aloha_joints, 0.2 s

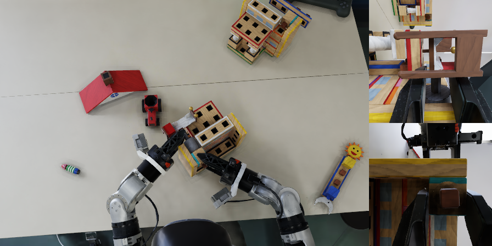R joints -1 -33 3 -14 -52 -47 6, 248 -42 128, 51 86 0, 0 0 100, 31. L joints -10 -2 9 -13 -104 50 20, 309 0 128, 70 -72 4, -3 3 100, 22. Camera 69 12 950, 31 -2 -95, -8 -100 0
[-0.176, -0.042, 0.162, -0.220, -1.808, 0.879, 0.350, 0.26, -0.026, -0.581, 0.060, -0.239, -0.911, -0.814, 0.112, 0.37]

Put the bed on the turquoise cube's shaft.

[-0.175, -0.043, 0.161, -0.220, -1.806, 0.877, 0.351, 0.28, -0.026, -0.581, 0.060, -0.239, -0.911, -0.814, 0.113, 0.25]
